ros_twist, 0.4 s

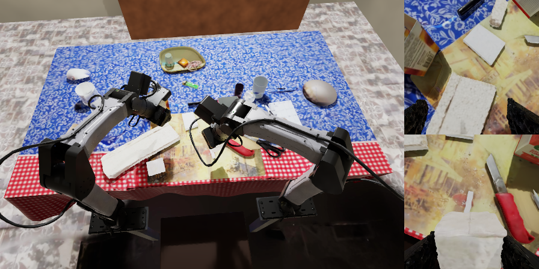R 230 -65 166, 32 12 -94, 40 -92 2, 58. L 356 134 153, 36 -34 -87, -64 -77 4, 77. Camera -150 2 871, 49 -2 -87, -8 -100 -2

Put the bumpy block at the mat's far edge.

right_twist: {linear: {x: -0.013, y: 0.073, z: -0.024}, angular: {x: -0.01, y: 0.00, z: -0.03}}
right_gripper: {position: 0.047}
left_twist: {linear: {x: -0.039, y: 0.103, z: 0.031}, angular: {x: 0.02, y: 0.02, z: 0.22}}
left_gripper: {position: 0.077}
